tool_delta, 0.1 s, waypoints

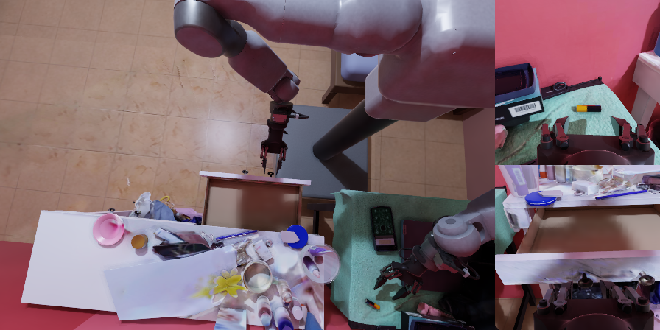R 86 880 117, -8 57 -82, -100 0 9, 43. L 444 832 -282, -38 58 -72, -88 0 47, 65. Camera 879, 0 99 16, 100 0 0

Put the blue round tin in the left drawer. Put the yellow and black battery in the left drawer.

R522499483500499501505 L500500500500500500501
